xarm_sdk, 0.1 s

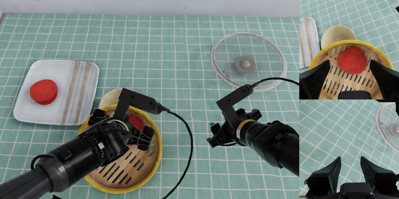R 355 -161 78, 58 15 -80, 50 -84 21, 46. L 319 96 117, 49 -4 -87, -29 -95 -12, 94. Camera 86 29 683, 48 1 -88, 2 -100 0
right.set_servo_cartesian([355.3, -161.4, 78.3, 165.4, -34.1, 39.3])
right.set_gripper_position(389)
left.set_servo_cartesian([319.0, 96.4, 117.3, -172.2, -28.8, -21.0])
left.set_gripper_position(796)

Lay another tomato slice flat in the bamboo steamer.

right.set_servo_cartesian([355.5, -161.3, 78.4, 165.5, -34.1, 39.2])
right.set_gripper_position(391)
left.set_servo_cartesian([317.2, 110.4, 144.6, -173.2, -27.6, -18.9])
left.set_gripper_position(788)
